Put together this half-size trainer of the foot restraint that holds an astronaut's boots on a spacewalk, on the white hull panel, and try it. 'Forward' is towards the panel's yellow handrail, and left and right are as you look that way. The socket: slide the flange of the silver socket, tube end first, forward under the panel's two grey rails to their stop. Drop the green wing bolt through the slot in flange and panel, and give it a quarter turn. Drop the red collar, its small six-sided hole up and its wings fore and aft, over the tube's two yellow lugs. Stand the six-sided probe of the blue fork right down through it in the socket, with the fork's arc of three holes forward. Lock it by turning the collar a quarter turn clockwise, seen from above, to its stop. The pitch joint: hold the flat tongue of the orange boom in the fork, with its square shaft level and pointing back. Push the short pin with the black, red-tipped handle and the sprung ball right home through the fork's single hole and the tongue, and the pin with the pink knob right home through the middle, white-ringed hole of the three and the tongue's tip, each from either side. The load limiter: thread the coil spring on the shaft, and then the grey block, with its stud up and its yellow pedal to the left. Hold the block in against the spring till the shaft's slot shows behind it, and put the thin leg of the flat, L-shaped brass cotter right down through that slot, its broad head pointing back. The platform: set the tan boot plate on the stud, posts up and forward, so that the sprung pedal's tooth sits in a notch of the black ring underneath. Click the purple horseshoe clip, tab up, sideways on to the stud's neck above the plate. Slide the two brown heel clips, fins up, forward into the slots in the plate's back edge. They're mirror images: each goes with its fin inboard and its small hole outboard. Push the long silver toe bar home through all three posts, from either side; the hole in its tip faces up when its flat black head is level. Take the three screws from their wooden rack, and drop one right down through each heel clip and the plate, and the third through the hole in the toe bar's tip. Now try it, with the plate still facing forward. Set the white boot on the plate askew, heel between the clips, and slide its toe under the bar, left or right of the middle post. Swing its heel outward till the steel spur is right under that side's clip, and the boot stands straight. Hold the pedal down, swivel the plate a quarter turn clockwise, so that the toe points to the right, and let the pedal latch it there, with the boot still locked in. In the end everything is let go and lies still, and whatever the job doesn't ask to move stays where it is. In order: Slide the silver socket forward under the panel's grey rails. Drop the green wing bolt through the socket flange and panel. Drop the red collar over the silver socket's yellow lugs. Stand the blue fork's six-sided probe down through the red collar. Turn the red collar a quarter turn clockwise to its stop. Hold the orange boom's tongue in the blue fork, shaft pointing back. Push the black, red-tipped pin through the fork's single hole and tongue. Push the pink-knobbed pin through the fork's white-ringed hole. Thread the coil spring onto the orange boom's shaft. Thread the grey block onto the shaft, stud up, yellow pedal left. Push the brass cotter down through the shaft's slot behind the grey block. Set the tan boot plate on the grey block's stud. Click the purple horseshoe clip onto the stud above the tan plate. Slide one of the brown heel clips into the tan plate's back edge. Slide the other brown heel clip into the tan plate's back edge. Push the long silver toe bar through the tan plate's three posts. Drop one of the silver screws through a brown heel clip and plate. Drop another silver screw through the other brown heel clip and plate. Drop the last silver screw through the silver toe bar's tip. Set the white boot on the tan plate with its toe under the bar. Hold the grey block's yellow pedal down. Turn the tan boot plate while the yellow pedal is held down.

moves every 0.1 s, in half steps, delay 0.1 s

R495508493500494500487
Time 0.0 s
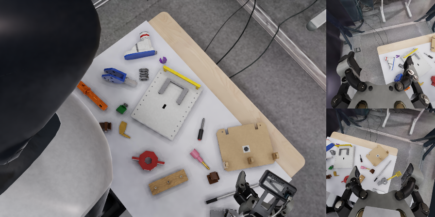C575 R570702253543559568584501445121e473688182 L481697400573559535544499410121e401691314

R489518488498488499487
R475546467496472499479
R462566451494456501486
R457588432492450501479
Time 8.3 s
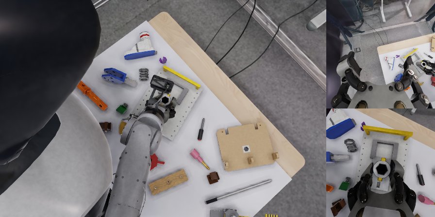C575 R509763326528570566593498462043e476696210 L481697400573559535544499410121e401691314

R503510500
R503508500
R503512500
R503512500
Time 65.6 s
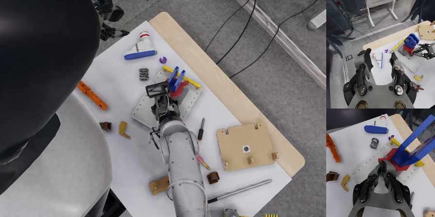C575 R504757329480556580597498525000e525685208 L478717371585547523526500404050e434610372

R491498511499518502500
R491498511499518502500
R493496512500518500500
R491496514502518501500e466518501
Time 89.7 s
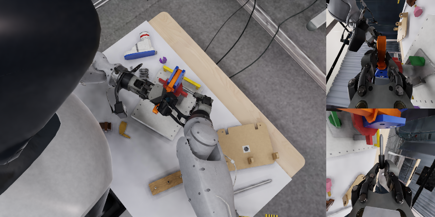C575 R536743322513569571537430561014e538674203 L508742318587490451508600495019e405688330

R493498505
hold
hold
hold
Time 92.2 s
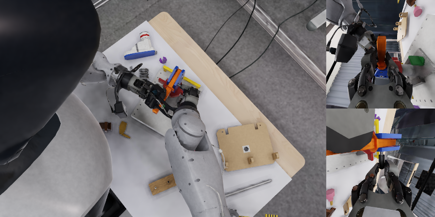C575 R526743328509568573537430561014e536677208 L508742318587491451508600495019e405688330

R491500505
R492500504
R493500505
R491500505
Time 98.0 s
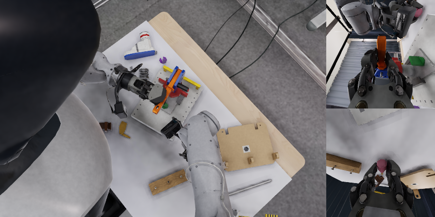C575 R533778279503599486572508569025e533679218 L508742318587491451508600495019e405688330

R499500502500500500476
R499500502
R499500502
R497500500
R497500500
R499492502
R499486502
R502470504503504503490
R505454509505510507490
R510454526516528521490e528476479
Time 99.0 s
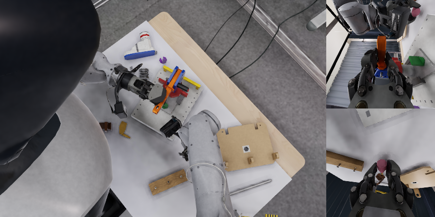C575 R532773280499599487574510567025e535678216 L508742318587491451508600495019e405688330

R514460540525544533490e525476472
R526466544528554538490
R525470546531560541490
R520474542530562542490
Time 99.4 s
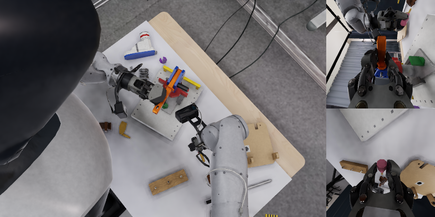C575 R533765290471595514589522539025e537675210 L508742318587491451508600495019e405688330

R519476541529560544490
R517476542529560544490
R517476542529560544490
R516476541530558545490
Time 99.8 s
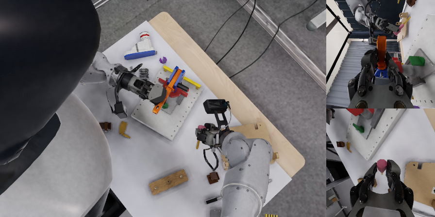C575 R536759299456578546589544511025e535677205 L508742318587491451508600495019e405688330

R513478541530558545490e455534479
R512478543530560545490e447538483
R505476548532560546490
R506478546530558545490
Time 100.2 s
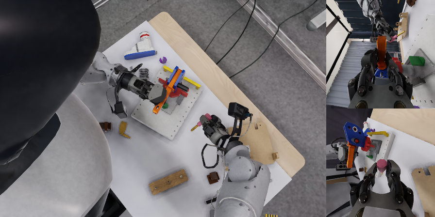C575 R540753309463549579570571489025e527683201 L508742318587491451508600495019e405688330

R506476546532558546490
R505476545532558546490
R503476547532558546490
R502476548532556546490
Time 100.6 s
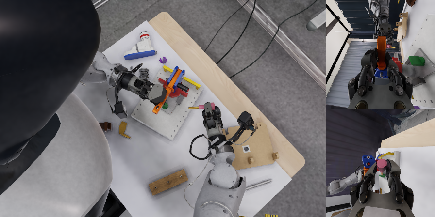C575 R543747320496516599532594486025e513690203 L508742318587491451508600495019e405688330

R501474550532556546490
R491478546525544536490e416526543
R477484541520530526490e428518542
R481490526510518516490
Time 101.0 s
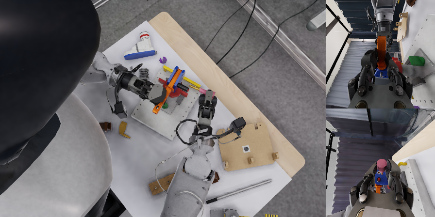C575 R543743329525501597504600498025e500695208 L508742318587491451508600495019e405688330

R482496516503506505490
R492496507
R497498503
hold
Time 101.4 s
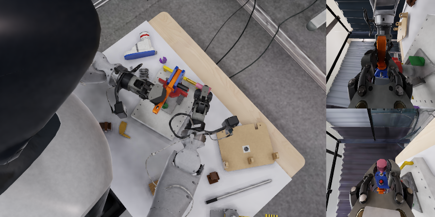C575 R540743330528501596501600499025e495696211 L508742318587491451508600495019e405688330

R500496503
R500496503
R499496502
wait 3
R499496502
hold
hold
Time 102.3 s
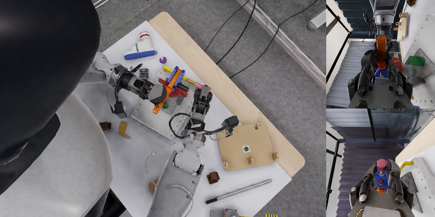C575 R540742331528500596502600499025e495696211 L508742318587491451508600495019e405688330

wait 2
R499500504502498504490
R495498509503498505490
R492498509503496505490
R491498511503496505490
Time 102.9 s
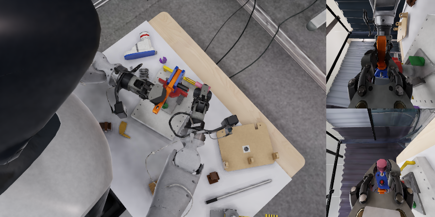C575 R540742332527500596499600501025e495696212 L508742318587491451508600495019e405688330

R495500506
R497498503
hold
hold
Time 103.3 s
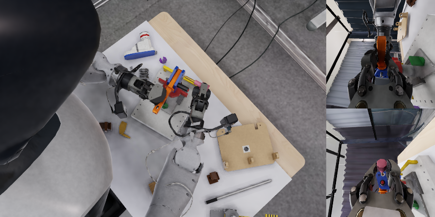C575 R539742333526499597497600502025e495696213 L508742318587491451508600495019e405688330

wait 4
R499502502
R496502502
R495502503
R491500505
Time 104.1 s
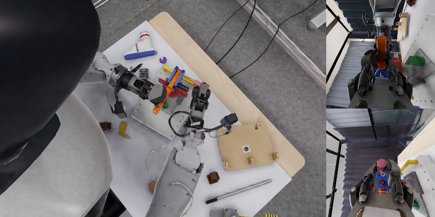C575 R539742333526499597497600502025e495696213 L508742318587491451508600495019e405688330

R491500505
R491500505
R488500506
R485500509
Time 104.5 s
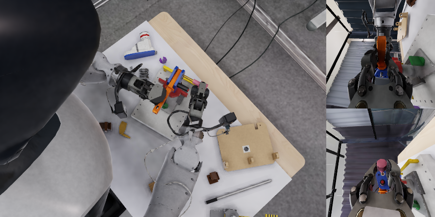C575 R538742333526499597497600502025e495696214 L508742318587491451508600495019e405688330

R482500509
R481500511
R481498511
R481498511
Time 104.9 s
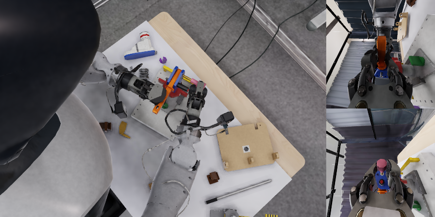C575 R535742335526499597497600501025e494696214 L508742318587490451508600495019e405688330

R485498509
R482498509
R482498509
R485498509
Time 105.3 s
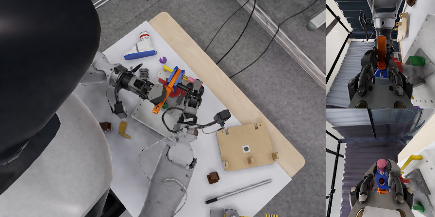C575 R534742336526499597497600501025e493696215 L508742318587490451508600495019e405688330

R484498510
R482498509
R485498509
R487498507
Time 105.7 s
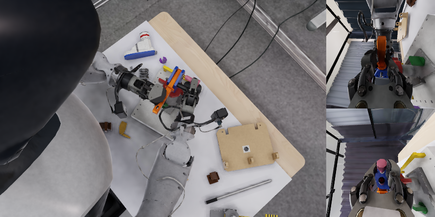C575 R532742337526499597497600501025e492696216 L508742318587490451508600495019e405688330

R487498507
R484498510
R481498511
R478498511
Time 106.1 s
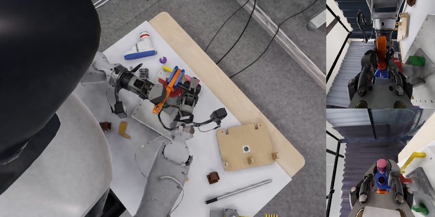C575 R531742337527499596497600502025e492696216 L508742318587491451508600495019e405688330

R474498513
R500500500500500500490
hold
hold
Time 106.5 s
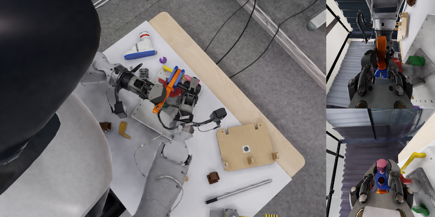C575 R532742337528499596497600502025e492696216 L508742318587491451508600495019e405688330

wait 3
R496500502
R497500503
R496500505
R495500503
R495502503
R493502502
R493502502
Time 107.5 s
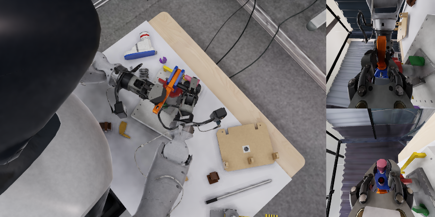C575 R532742338527499596498600502025e492696216 L508742318587491451508600495019e405688330

R493500502
R493500502
R493500502
R495500503
R495500503
R495500503
R495500503
R493500502
R500500500
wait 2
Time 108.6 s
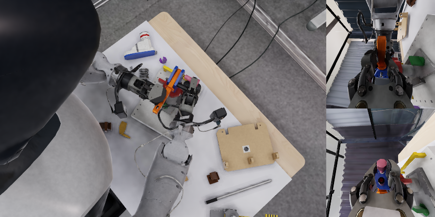C575 R532742337527499596497600502025e492696216 L508742318587491451508600495019e405688330

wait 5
R497498500498500499490
R497498500498498496490
R496498502
R496498502
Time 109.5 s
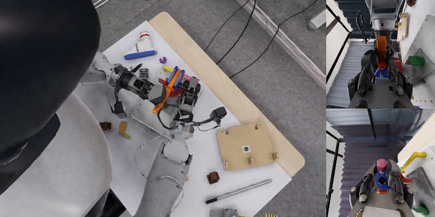C575 R531742338526500597499600501025e492696216 L508742318587491451508600495019e405688330

R493500502
R492500504
R491500505
R489500504
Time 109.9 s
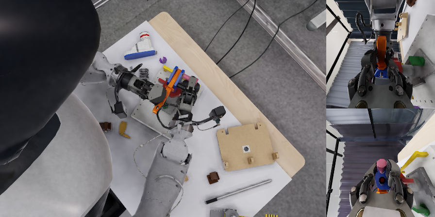C575 R530742338526500597499600501025e492696216 L508742318587491451508600495019e405688330

R489500504
R488500506
R487500507
R484500507
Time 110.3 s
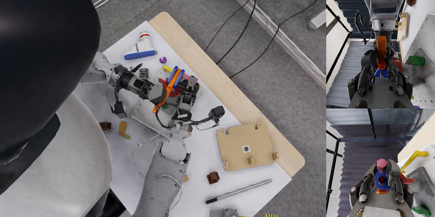C575 R530742338527500596499600501025e491697216 L508742318587491451508600495019e405688330

R484500507
R485500506
R485500506
R485500506
R485500506
R485500506
R485500506
R485500506
R488500506
R489500504
R490500502
R493500502
R494500501
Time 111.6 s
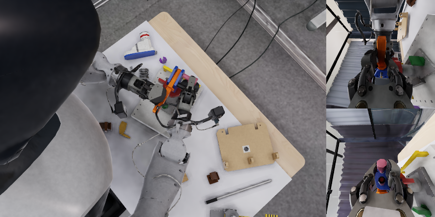C575 R530742339528500596499600501025e491697217 L508742318587491451508600495019e405688330

R497500500
R497500500500498500514
R497500500500500500512
R497500500500500500509
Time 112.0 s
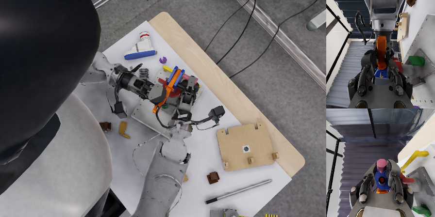C575 R530742339526500596499600501030e491696216 L508742318587491451508600495019e405688330

hold
hold
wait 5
L500500500500500500514
L500500500500500500512
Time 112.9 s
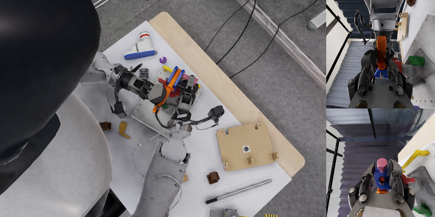C575 R529742339526500596499600501035e491697216 L508742318587491451508600495022e405688330

L500500500500500500508
hold
hold
hold
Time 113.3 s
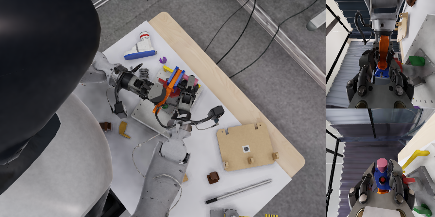C575 R529742339526500596499600501035e491697216 L508742318587490451508600495030e404688330

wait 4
R499500492 L495502503
R497500487 L489502507
R495500468 L475502515
R494498454497500497500 L461502523
R505494437488498483500 L460478524502498507500
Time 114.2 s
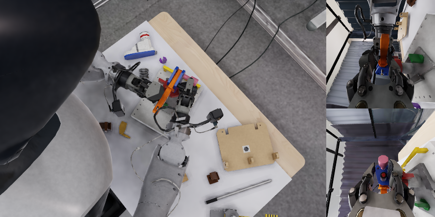C575 R528741335526500596499600501035e490696211 L505742320587490451509599495030e401687331

R514484429481494469500 L466452524504496514500
R530468421470490455500 L471424526507494526512e374452529
R523476449480494468500 L481446513505496522512e415462519
R529466449479494462500e516480436 L485428516508496525507
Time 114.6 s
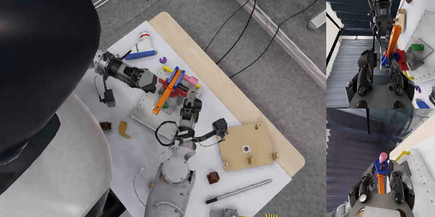C575 R532737321523509597523596485035e493693193 L500731326589504455494600498040e382679337

R533466431463490447500 L483436530514488553511
R547450417459488436500 L482424542519486562510
R544452417458484435500 L480452538518486564507
R541454417456484436500 L482474542520486565500e505450558
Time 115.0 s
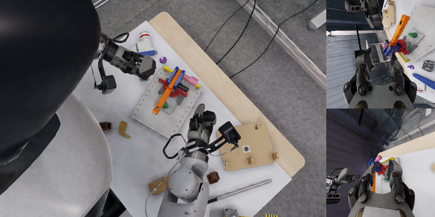C575 R539731309524525594556575465035e499687180 L496723333584543466455589503050e371668345

R543452419458486438500e546432424 L485502547518486566500e539482550
R540452419458484438500e545426431 L489520548518486566500
R539458423460486442500 L493548546518484564500
R534462430462488446500 L500566544517484562500e634430608
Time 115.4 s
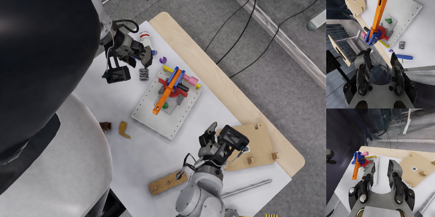C575 R548722292531541586585529455035e508674165 L491727343553583482416554504051e380663355

R521474452473490463500 L488594550517488562500
R510484472484492479500 L478616565521486566500e671424572
R504496485492496491500 L481628562522488559500e658464527
R499500494 L488626552518494545500e636502491
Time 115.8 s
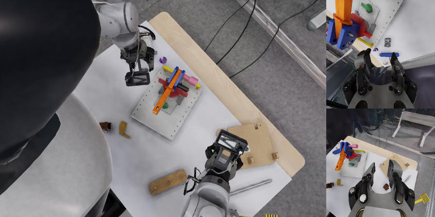C575 R553717284537546580591501458035e515662159 L489749351512599495401512496051e408655368

R500500497 L493604528510496526500
L496584512506498512500
L496554502e543500488
L493530499e534484499
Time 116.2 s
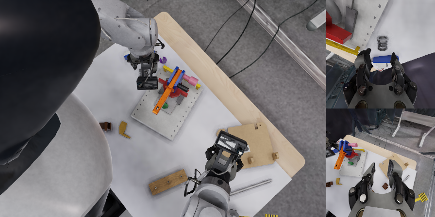C575 R552717283537547580591501458035e516662159 L488767354501600499400501494051e424656366

L497508507
L499502504
hold
hold
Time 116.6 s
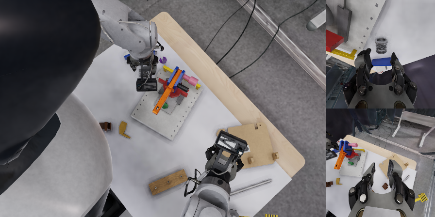C575 R552717283537547580591500458035e516662159 L488767355500600500400500495051e428655365

L498508499
L498518499
L498534499
L497546497e537504483
L494540498e537498486
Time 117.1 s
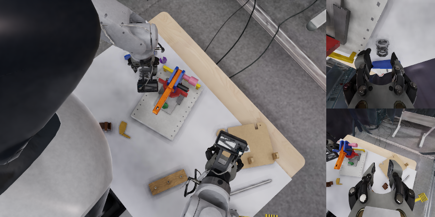C575 R552717283537547580591500458035e516662159 L489772355501600499400501495051e430656364

L495526506
L499512504500500503460
L497504500499500502460
L497502497500500500461
